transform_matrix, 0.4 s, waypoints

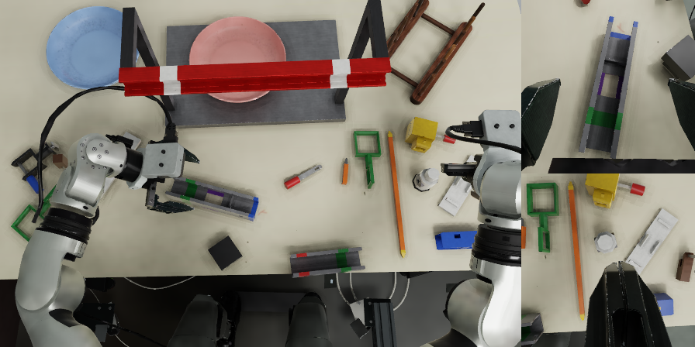R 346 -332 161, 44 1 -90, 0 -100 -1, 0. L 331 101 97, -7 -74 -67, -100 5 4, 79. Camera 136 -21 830, 28 1 -96, 2 -100 0
right matrix: 0.899 0.002 0.438 0.346 -0.001 -1.000 0.005 -0.332 0.438 -0.005 -0.899 0.161; gripper: 0.000
left matrix: -0.005 -0.998 -0.067 0.331 -0.667 0.054 -0.743 0.101 0.745 0.041 -0.666 0.097; gripper: 0.079

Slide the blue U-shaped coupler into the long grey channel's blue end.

right matrix: 0.900 -0.001 0.436 0.346 -0.002 -1.000 0.002 -0.332 0.436 -0.003 -0.900 0.161
left matrix: -0.161 -0.969 -0.187 0.329 -0.627 0.246 -0.739 0.082 0.763 -0.002 -0.647 0.061; gripper: 0.078
